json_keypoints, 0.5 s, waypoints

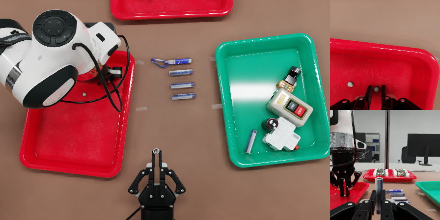R 306 15 108, 100 -1 -1, -1 -100 0, 12. L 508 163 18, -1 -1 -100, -1 -100 1, 20. Camera 307 -18 865, 14 2 -99, -2 -100 -2
{"right": {"points": [186.3, 16.3, 109.4, 306.4, 31.6, 108.3, 306.1, -0.9, 108.5]}, "left": {"points": [509.1, 163.4, 138.3, 508.1, 142.5, 18.4, 508.7, 182.5, 18.1]}}

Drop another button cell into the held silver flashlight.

{"right": {"points": [186.2, 16.4, 109.4, 306.3, 25.4, 108.3, 306.1, 5.1, 108.3]}, "left": {"points": [507.2, 164.8, 136.6, 506.4, 144.4, 16.7, 507.0, 183.9, 16.5]}}
